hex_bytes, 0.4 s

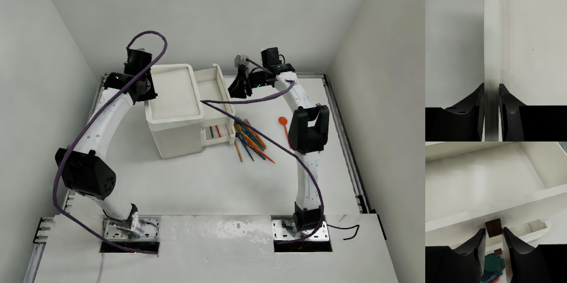R 69 758 663, -95 32 3, 4 2 100, 19. L -239 687 591, -18 70 69, 97 0 24, 15. Camera 950, 0 87 50, 100 0 0

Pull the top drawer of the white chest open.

7F48088067F97F6809FFF8017FD801800800800FFF
